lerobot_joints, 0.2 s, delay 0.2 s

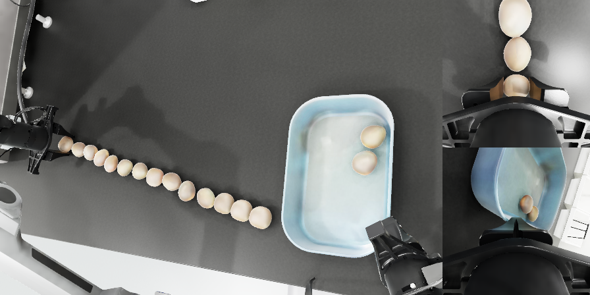R joints 64 78 -11 54 -33 62, 204 -107 70, 70 40 -58, 49 31 81, 0. L joints 47 136 -114 1 67 -30, 338 670 20, 8 9 -99, -97 23 -6, 39. Camera 172 -218 693, 19 53 -83, 12 -85 -52
{"right_j1.pos": 64.1, "right_j2.pos": 78.1, "right_j3.pos": -10.6, "right_j4.pos": 53.7, "right_j5.pos": -32.9, "right_j6.pos": 62.5, "right_grip.pos": 0, "left_j1.pos": 47.2, "left_j2.pos": 136.2, "left_j3.pos": -114.1, "left_j4.pos": 1.3, "left_j5.pos": 66.5, "left_j6.pos": -29.7, "left_grip.pos": 45}

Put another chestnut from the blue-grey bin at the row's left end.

{"right_j1.pos": 64.0, "right_j2.pos": 78.0, "right_j3.pos": -10.6, "right_j4.pos": 53.7, "right_j5.pos": -32.8, "right_j6.pos": 62.4, "right_grip.pos": 0, "left_j1.pos": 47.3, "left_j2.pos": 135.6, "left_j3.pos": -113.2, "left_j4.pos": 1.0, "left_j5.pos": 65.5, "left_j6.pos": -29.6, "left_grip.pos": 20}
